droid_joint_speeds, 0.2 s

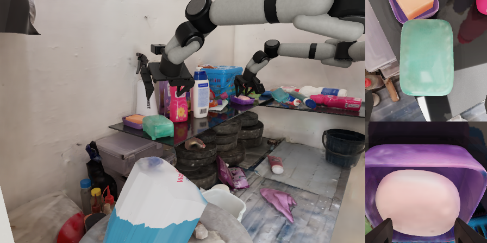R joints -74 45 -51 -67 -43 -47 -65, 585 -294 318, 36 -18 -91, 46 89 1, 49. L joints -107 44 -93 -56 82 44 -40, 549 303 422, 50 -26 -82, -46 -89 0, 88. Camera 62 841 574, 58 -75 -31, -79 -61 0

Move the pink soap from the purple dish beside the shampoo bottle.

[-0.05, -0.01, 0.01, 0.08, 0.05, -0.07, -0.04, 0.28, 0.00, 0.00, 0.00, 0.00, 0.00, 0.00, 0.00, 0.00]
